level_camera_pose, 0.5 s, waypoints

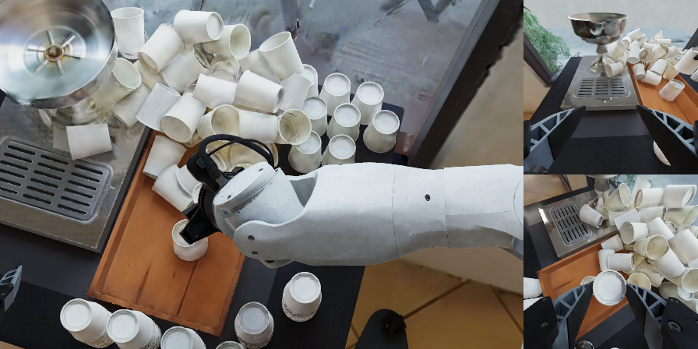R -73 904 304, -34 86 37, 73 -1 68, 44. L -387 909 216, 28 59 76, 94 -2 -33, 80. Camera 1061, 0 93 36, 100 0 0
R482726326466586537573499568044 L403727304528559576594498467080

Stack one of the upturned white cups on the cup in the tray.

R471729318463587533566499575043
